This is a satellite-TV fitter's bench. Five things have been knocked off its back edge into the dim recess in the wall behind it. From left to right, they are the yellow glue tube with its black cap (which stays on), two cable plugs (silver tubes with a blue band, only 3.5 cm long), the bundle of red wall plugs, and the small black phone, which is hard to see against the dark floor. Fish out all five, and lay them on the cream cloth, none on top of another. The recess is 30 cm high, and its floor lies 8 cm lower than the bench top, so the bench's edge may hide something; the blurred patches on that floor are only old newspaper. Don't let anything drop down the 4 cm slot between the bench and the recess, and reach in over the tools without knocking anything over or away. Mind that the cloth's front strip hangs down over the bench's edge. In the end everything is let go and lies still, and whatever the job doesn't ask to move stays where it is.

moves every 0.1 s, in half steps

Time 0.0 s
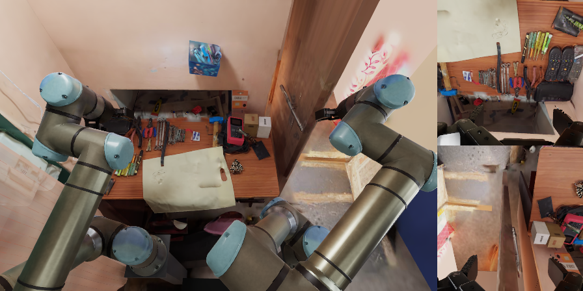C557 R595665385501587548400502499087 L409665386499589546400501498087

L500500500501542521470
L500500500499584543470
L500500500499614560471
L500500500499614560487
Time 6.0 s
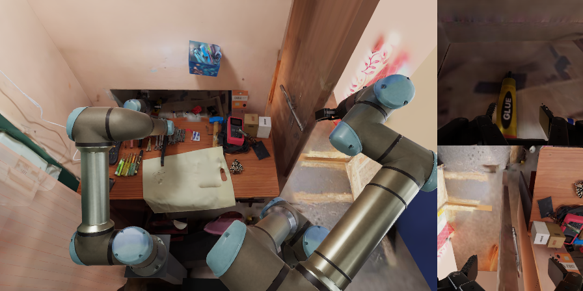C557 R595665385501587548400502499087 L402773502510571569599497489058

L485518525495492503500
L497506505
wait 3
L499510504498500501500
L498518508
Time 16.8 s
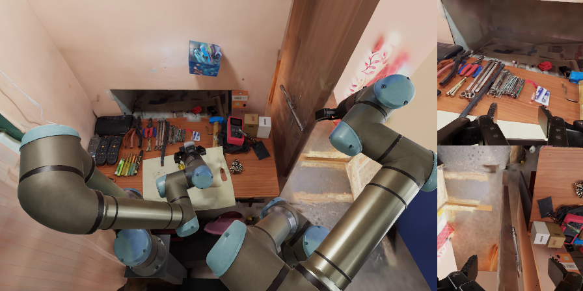C557 R595665385501587548400502499087 L460736404472555578594502533055

L505436584532526512500
L503444577530524512500
L504448573528522511500
L501470546517512506500
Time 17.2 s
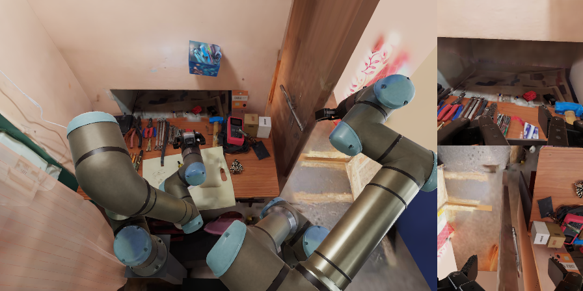C557 R595665385501587548400502499087 L461726418481538591598504519055

L499488518508506502500
hold
hold
hold
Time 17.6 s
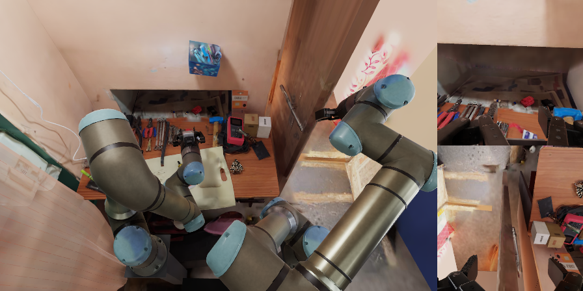C557 R595665385501587548400502499087 L461725419482536591598503518055

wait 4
L502506507498500501500
L508520525491500504500
L515542553482500506500
L520564584474500506500
L516582612467502506500
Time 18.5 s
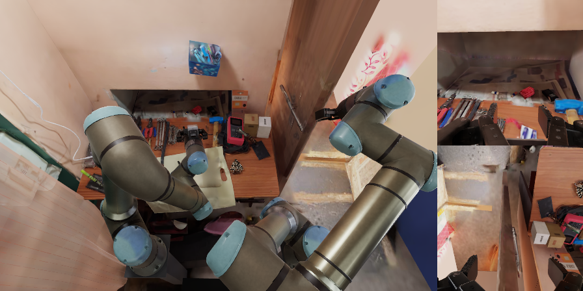C557 R595665385501587548400502499087 L464734430481547586598509517055

L506596636464506505500
L488606656462508503500
L466612671463512499500
L440612677466512495500
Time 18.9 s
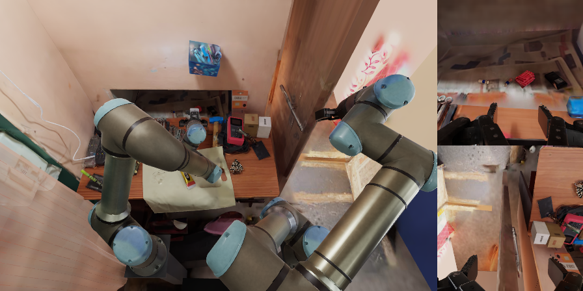C557 R595665385501587548400502499087 L461753458485565574599512509055

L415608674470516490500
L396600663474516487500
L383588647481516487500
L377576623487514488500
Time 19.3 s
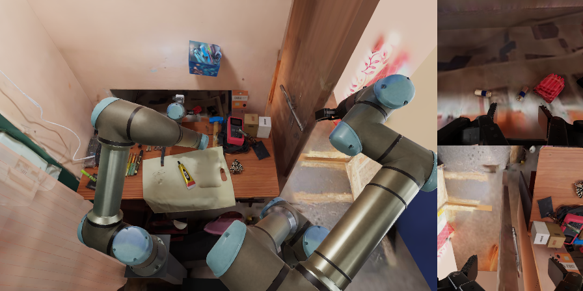C557 R595665385501587548400502499087 L442770487498577564600505497055

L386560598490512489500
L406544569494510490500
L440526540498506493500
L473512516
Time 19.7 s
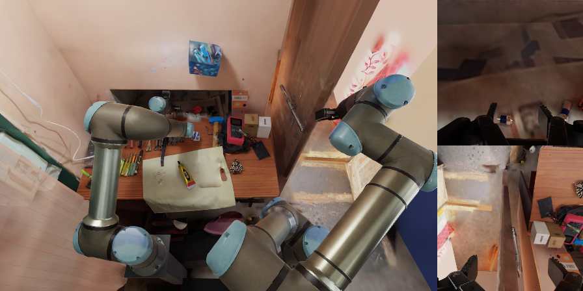C557 R595665385501587548400502499087 L427778498505579561600500492055

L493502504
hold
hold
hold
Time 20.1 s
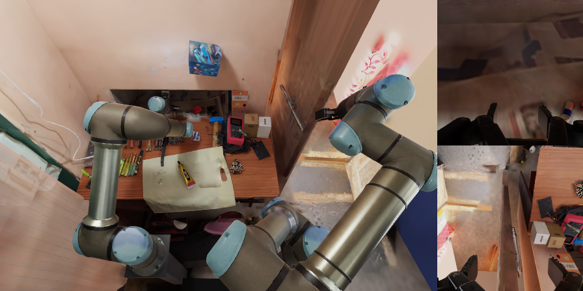C557 R595665385501587548400502499087 L426778498506579561600499492055

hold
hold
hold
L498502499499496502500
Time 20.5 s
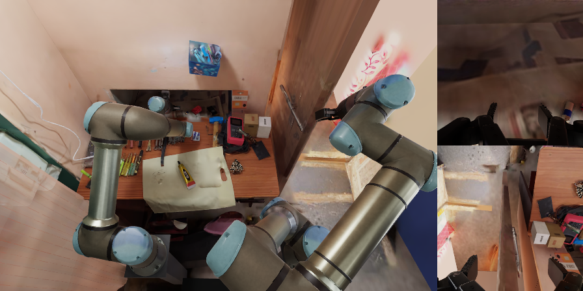C557 R595665385501587548400502499087 L426778499505579561600500492055

L494504498496488501500
L489506495493472502500
L484504492493460504500
L480498491494450507500
